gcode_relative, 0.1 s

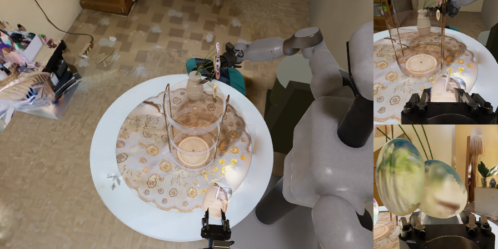R 512 -395 133, 63 77 0, 77 -63 0, 69. L 304 200 194, 14 -81 -57, -98 -17 0, 41. Camera 344 426 1140, 12 -49 -86, -97 -24 0

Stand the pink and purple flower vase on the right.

T1 G91 G1 X-0.9 Y0.2 Z-2.5 A-0.1 B0.2 C0.0 S84.0
T2 G91 G1 X0.0 Y0.0 Z0.0 A0.0 B0.0 C0.0 S39.8
